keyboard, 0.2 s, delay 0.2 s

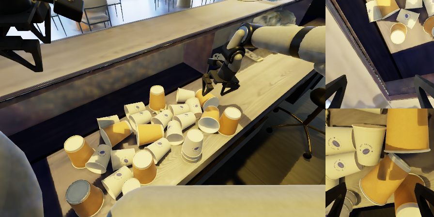R 207 427 505, -23 97 6, 94 21 26, 88. L -256 158 321, -10 98 19, 19 21 -96, 89. Base. Camera 574, 0 71 70, 100 0 0

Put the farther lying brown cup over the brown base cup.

B 7 -7 0.4
